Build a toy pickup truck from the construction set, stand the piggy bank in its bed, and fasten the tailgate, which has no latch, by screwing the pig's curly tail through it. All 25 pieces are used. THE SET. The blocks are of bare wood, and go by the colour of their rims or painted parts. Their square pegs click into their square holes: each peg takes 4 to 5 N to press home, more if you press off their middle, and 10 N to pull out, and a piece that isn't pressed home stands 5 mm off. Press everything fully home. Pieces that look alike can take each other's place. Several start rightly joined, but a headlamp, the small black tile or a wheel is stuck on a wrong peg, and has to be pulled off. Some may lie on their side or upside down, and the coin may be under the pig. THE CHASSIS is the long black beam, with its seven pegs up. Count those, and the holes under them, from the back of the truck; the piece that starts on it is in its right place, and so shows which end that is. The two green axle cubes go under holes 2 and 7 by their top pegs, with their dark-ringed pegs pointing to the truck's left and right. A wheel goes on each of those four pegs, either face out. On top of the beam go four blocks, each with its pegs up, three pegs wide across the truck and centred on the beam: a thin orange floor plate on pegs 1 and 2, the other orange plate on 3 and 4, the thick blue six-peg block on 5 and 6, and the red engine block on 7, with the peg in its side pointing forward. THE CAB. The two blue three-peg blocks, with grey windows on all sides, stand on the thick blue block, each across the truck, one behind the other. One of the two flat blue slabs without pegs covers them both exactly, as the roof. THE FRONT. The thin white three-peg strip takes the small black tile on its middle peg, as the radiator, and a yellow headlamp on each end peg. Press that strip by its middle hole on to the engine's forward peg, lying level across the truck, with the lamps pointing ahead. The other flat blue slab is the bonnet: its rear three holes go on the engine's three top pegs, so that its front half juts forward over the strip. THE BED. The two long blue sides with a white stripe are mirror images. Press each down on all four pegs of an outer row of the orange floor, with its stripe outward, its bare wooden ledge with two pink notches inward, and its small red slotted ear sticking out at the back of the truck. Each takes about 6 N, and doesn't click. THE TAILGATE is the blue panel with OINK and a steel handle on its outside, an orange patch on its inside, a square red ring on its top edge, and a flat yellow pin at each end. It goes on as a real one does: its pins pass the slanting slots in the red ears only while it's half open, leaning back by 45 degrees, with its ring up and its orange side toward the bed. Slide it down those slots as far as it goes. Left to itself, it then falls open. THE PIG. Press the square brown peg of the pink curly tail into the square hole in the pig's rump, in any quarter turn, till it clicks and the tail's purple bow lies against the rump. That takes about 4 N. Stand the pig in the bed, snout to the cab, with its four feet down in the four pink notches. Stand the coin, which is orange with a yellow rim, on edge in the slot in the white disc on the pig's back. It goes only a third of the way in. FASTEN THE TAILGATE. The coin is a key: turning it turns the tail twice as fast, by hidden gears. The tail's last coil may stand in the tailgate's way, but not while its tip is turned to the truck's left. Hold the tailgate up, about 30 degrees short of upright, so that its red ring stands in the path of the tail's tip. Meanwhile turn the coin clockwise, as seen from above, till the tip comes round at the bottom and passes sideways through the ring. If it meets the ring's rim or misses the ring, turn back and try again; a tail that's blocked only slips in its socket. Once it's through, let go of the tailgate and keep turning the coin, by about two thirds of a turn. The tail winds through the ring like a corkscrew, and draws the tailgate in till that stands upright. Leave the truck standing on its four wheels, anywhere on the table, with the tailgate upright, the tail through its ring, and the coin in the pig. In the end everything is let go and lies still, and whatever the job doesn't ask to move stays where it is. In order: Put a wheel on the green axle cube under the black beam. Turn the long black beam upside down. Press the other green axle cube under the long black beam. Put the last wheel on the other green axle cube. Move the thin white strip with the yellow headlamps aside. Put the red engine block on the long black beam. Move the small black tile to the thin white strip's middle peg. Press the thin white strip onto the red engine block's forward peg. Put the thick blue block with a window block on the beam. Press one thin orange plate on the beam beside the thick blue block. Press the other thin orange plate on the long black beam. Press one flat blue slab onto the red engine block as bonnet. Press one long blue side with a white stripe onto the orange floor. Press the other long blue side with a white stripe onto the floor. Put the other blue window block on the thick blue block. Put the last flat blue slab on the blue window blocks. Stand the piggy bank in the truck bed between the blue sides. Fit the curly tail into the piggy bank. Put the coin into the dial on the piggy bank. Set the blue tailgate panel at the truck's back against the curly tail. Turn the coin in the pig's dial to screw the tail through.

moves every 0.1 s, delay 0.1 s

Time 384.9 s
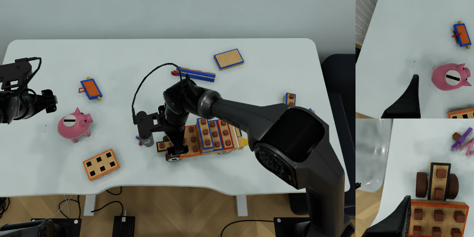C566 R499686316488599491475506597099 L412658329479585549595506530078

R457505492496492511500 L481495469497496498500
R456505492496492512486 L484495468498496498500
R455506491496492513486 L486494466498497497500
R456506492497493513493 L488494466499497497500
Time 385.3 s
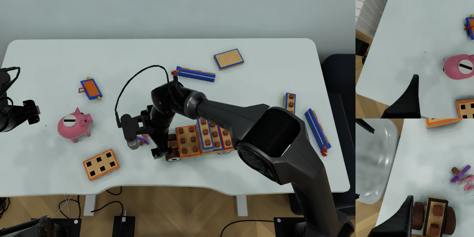C566 R484689314475596484466507594086 L404655317478586546593505536078

R456506491498493513500 L494497477499499497500
R456506491498493513500 L499500489
R458505492499494512500 L501501496
R469503495499496509500 L501502498
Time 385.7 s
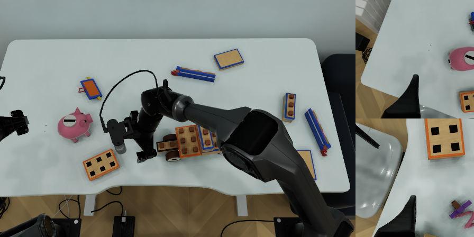C566 R472693311465591477458507591086 L402654312479587545593504536078

R474504496500497507500 L501502499
R478505496500498506500 L501502499
R479505496501498506500 L502502499
R482504496501498505500 L502502499
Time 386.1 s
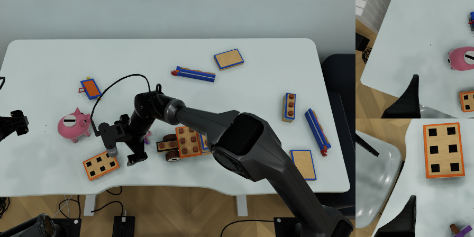C566 R466696309461589475456505589086 L402654312479587545593504536078

R484502497501498505500 L501502499
R485501498501499504500 L501502499
R486501499501499504500 L502502499
R487501499501499504500 L502502499
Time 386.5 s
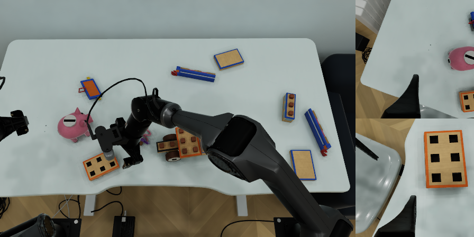C566 R462698308458587474454504589086 L402654312479587545593504536078

R487501499501499504500 L501502499
R489500499501499503500 L501502499
R491498499 L502502499
R493497500 L502502499
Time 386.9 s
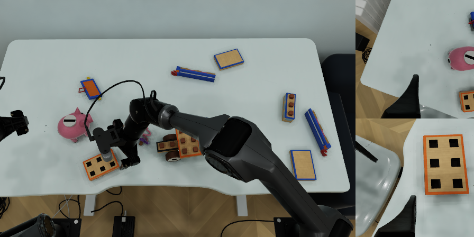C566 R460700308457586474453503588086 L402654312479587545593504536078

R494496500 L501502499
R495496501 L501502499
R495496500 L502501499
R495496500 L502502499
R495496500 L501502499
R495496500 L501502499
R495496500 L501501499
R496497500 L501502499
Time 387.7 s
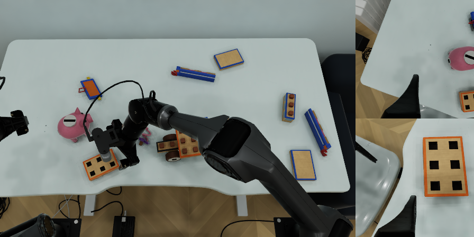C566 R459699307456586474453503588086 L402654312479587545593504536078

R498498500 L501502499
R499499501 L502502499
L502502499
L501502499
L501501499
L502501499
L501502499
L501502499
L501501499
L501501499
L501502499
L502502499
L502501499
L501501499
L501502499
R496506498 L501502499
R493512495 L501501499
